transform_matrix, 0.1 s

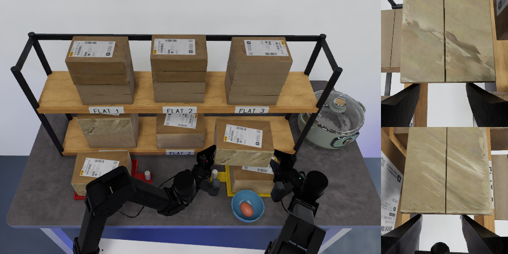R 323 -316 190, 86 50 -8, 8 1 100, 50. L 330 -105 199, 86 -50 9, 10 0 -99, 58. Camera -246 -16 1084, 61 -1 -79, 2 -100 2
right matrix: -0.496 0.083 0.865 0.323 0.868 0.009 0.497 -0.316 0.033 0.997 -0.076 0.190; gripper: 0.050
left matrix: -0.497 0.101 0.862 0.330 -0.866 -0.002 -0.500 -0.105 -0.049 -0.995 0.088 0.199; gripper: 0.058

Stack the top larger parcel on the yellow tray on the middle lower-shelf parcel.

right matrix: -0.632 0.061 0.773 0.329 0.774 0.012 0.632 -0.260 0.030 0.998 -0.055 0.202
left matrix: -0.645 0.120 0.754 0.320 -0.761 -0.013 -0.649 -0.106 -0.068 -0.993 0.100 0.208; gripper: 0.059
